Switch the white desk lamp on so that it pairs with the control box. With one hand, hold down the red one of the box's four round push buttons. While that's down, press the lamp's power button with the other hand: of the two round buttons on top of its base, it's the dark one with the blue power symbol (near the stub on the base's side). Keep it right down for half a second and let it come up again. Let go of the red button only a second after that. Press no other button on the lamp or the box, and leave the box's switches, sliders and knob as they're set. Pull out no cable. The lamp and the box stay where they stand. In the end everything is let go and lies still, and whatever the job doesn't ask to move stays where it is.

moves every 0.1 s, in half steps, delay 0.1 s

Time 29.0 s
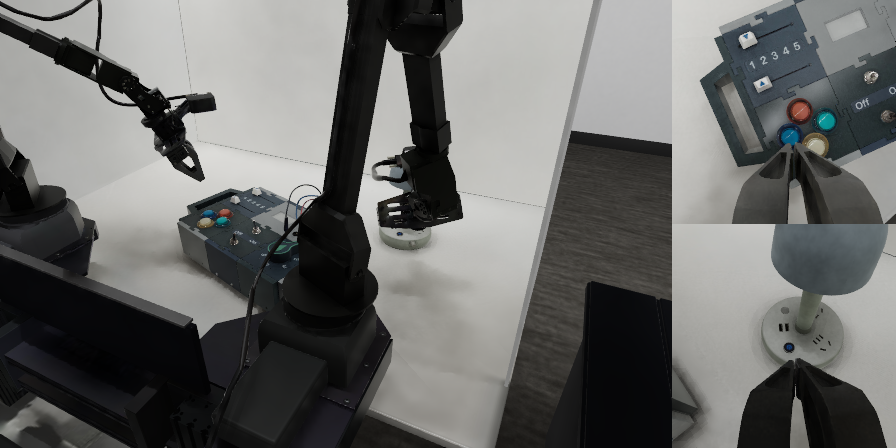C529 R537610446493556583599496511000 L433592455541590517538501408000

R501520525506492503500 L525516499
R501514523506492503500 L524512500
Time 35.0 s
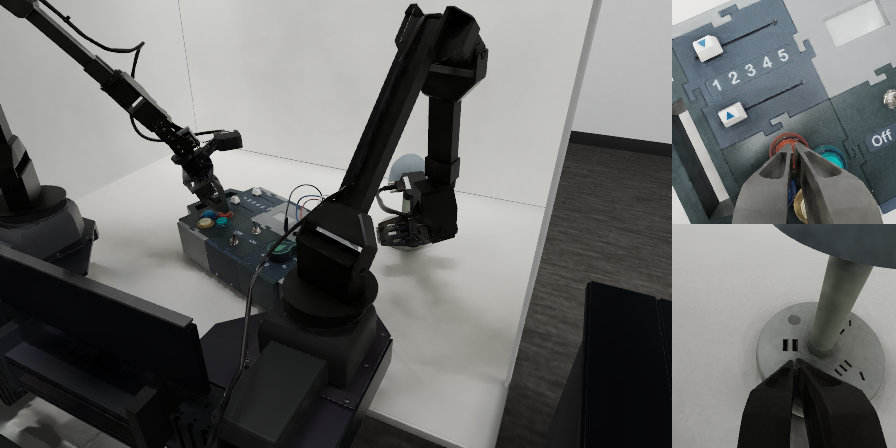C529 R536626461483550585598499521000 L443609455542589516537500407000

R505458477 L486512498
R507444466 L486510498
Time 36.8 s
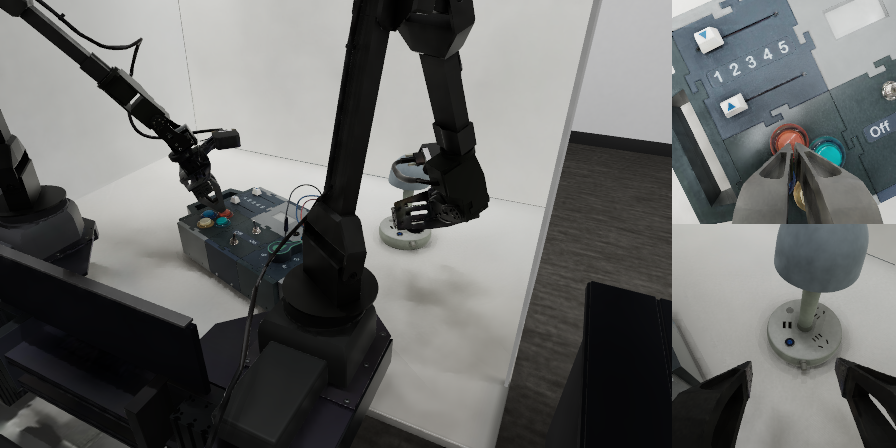C529 R540604441483553583598499521067 L440608454539591515537500407005

L484428494501500499540
L491446495501500499538
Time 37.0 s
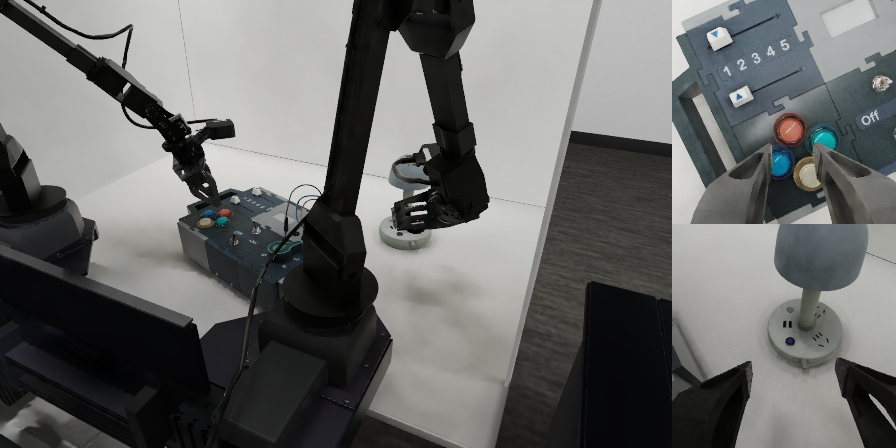C529 R540604440483553583598499520067 L438602454538591516537501407036

L494454497500502497525
L494460495500500497511
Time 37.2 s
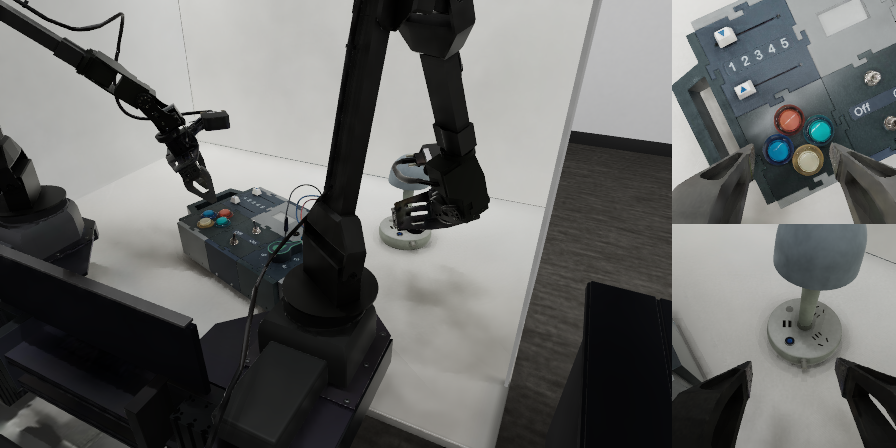C529 R540604440483552583598499520067 L436598453538591516537501407061

L493460496
L494466500
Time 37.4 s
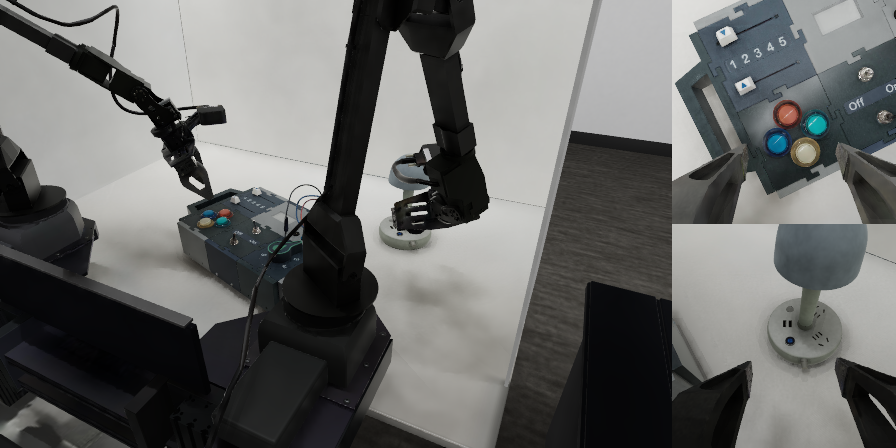C529 R540605440483552583598500520067 L435595453538591515537500407067

L497470497
L497476497
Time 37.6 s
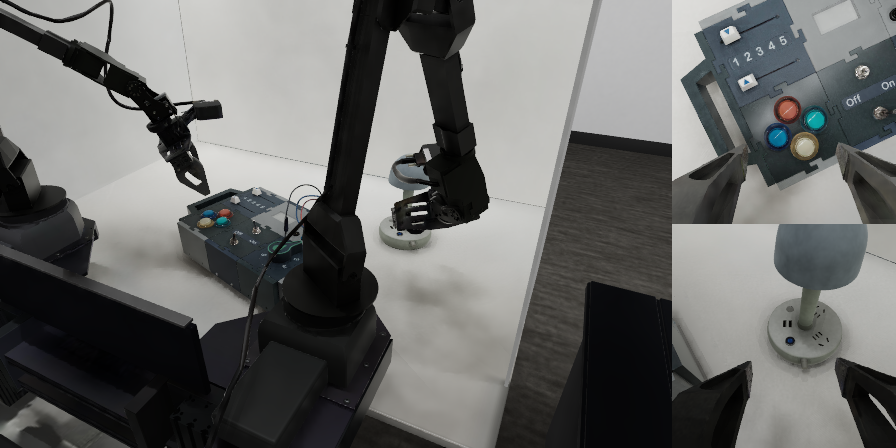C529 R540605440483552583598500520067 L434593452538591516537500407067

L500476500
L500476500
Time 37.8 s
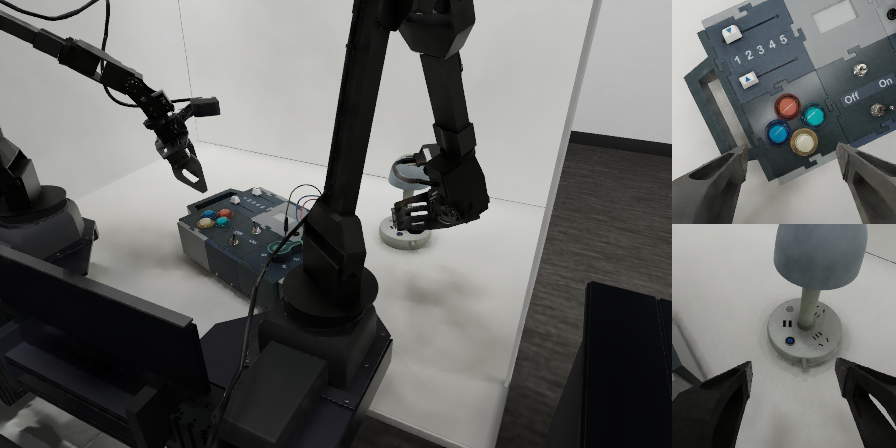C529 R540605440483552583598500520067 L433592452538591516537500407067

L500476497
L503480500
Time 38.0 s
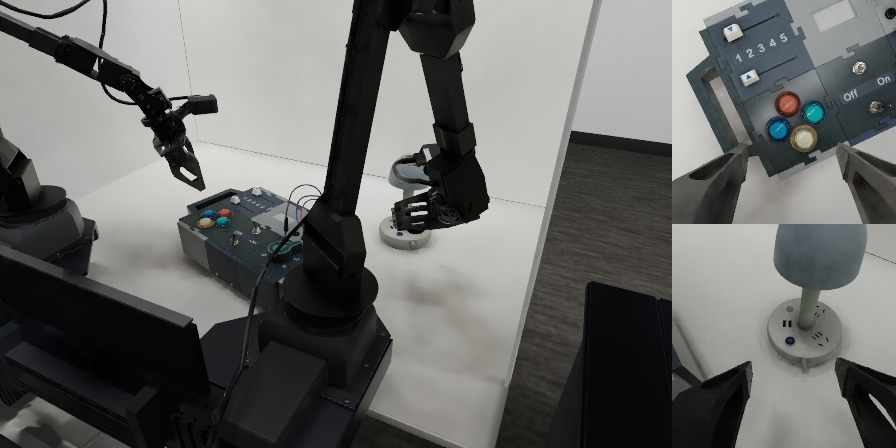C529 R540605440483552583598500520067 L432590452538591516537500407067

L507484501
L509488502
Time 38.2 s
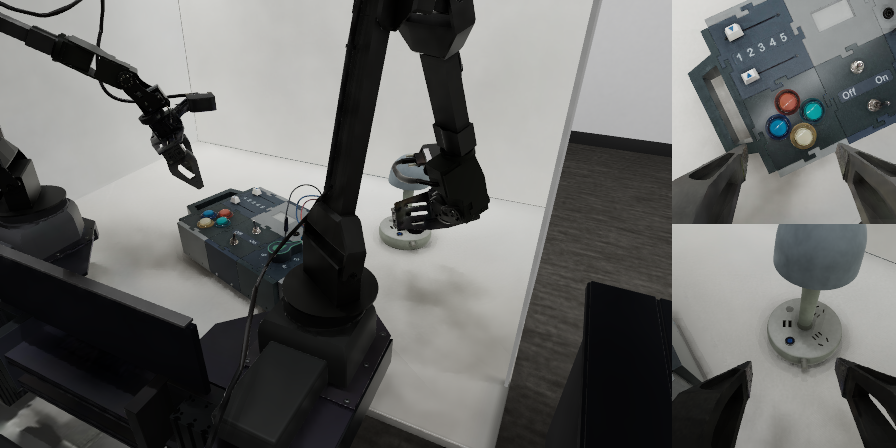C529 R540605440483552583598500520067 L432590451538591516537500407067

L507490501
L507490501
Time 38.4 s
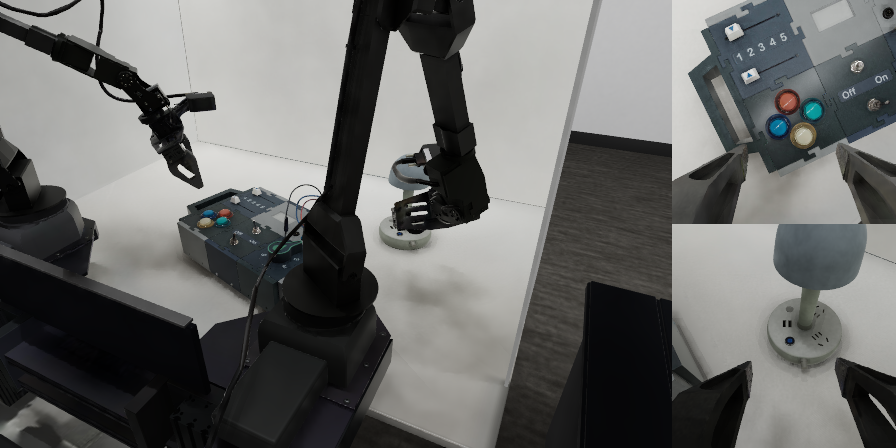C529 R540605440483552583598500520067 L432589451538591516537500407067

L510490501
L507494501
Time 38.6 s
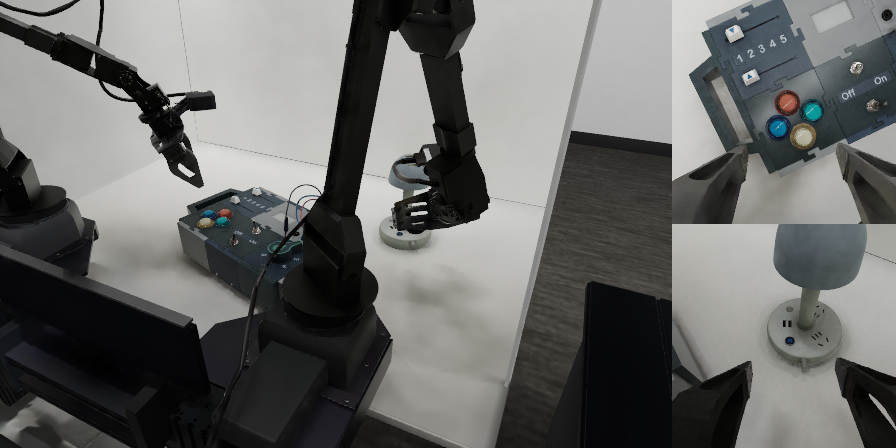C529 R540605440483552583598500520067 L432589452539591516537500407067

L504496501
hold
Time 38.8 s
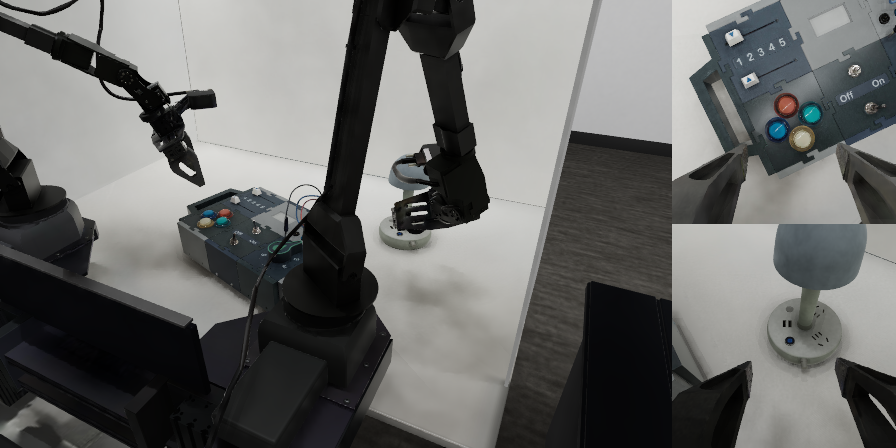C529 R540605440483552583598500520067 L433588452539591516537500407067

hold
hold
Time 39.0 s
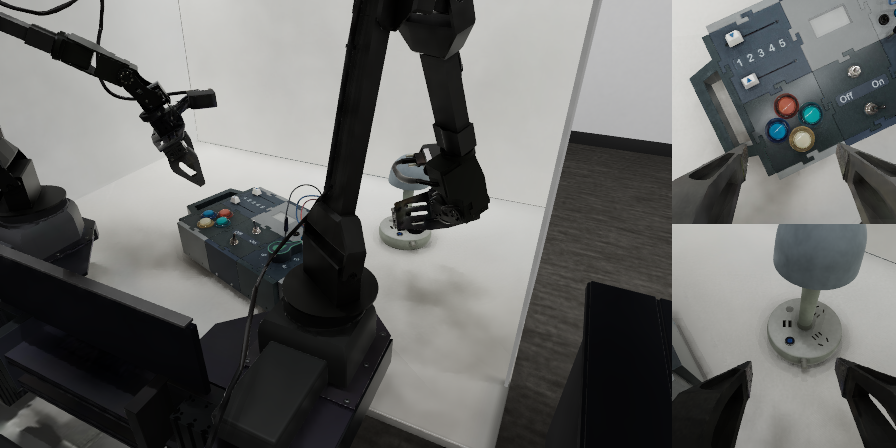C529 R540605440483552583598500520067 L433588452539591516537500407067

hold
hold
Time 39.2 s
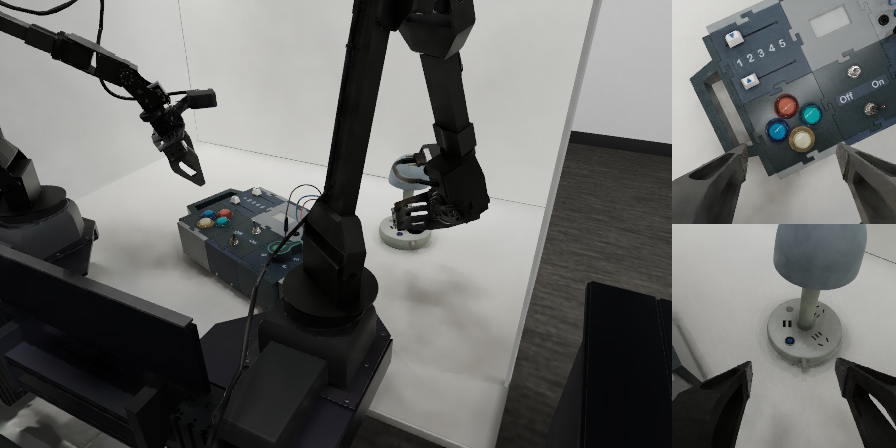C529 R540605440483552583598500520067 L433588452539591516537500407067

hold
hold
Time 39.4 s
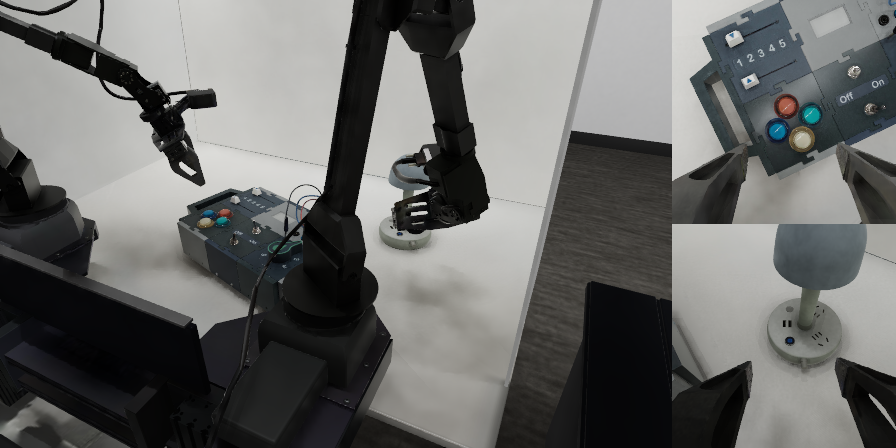C529 R540605440483552583598500520067 L433588452539591516537500407067

hold
hold
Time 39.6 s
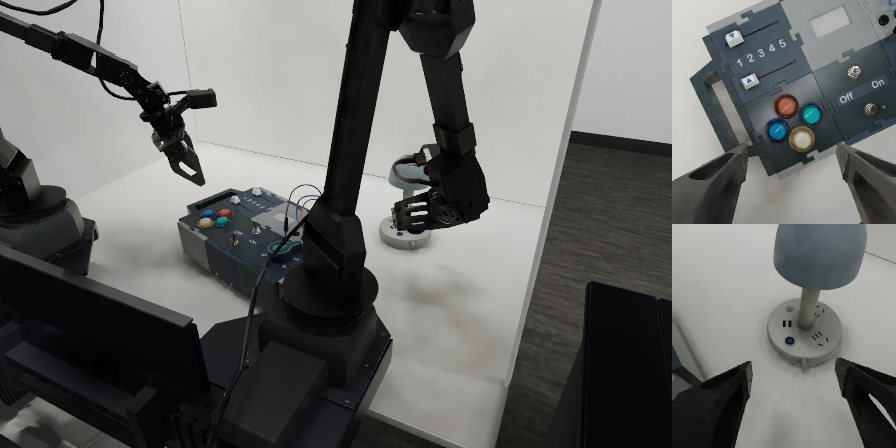C529 R540605440483552583598500520067 L433588452539591516537500407067

hold
hold
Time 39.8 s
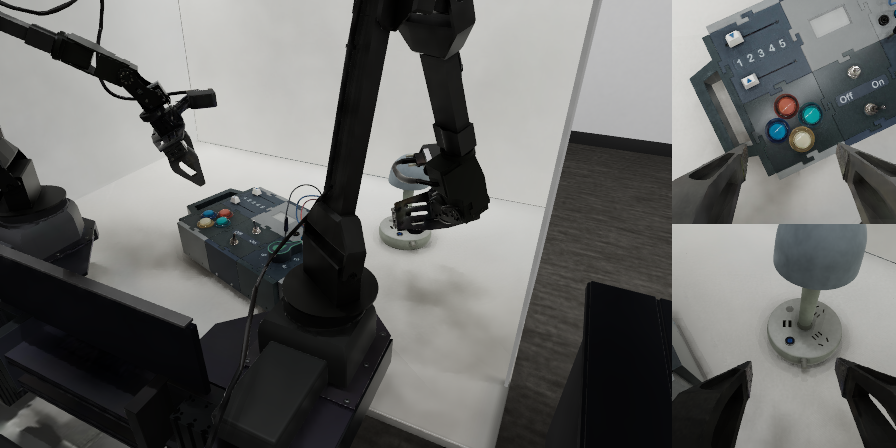C529 R540605440483552583598500520067 L433588452539591516537500407067

hold
hold
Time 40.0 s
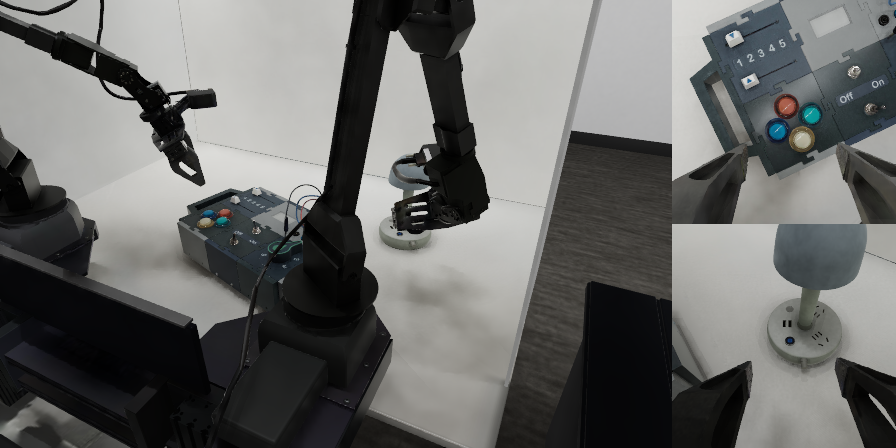C529 R540605440483552583598500520067 L433588452539591516537500407067

done
